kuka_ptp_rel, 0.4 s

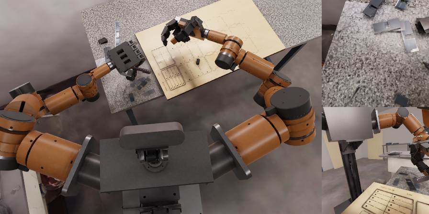R joints 138 -69 46 74 43 -18 -101, 523 -112 201, -73 68 -8, -50 -45 74, 57, tips -96 -73 150, -108 -131 154, -83 -148 152, -37 -90 44, -19 -109 35. L joints -116 -67 -45 87 -138 6 -64, 481 74 45, 4 -1 -100, 93 -38 4, 17, tips -97 81 142, -87 102 143, -57 109 137, -37 91 42, -19 109 34. Camera -159 -22 1264, 31 -1 -95, -9 -100 -1

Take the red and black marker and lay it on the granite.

R: PTP_REL {A1 -0.29, A2 -0.93, A3 1.67, A4 -0.01, A5 0.64, A6 -1.15, A7 -2.02}
R: GRIP(55.4)
L: PTP_REL {A1 4.18, A2 -4.05, A3 -4.45, A4 -1.39, A5 -8.50, A6 -2.88, A7 14.52}
L: GRIP(15.6)
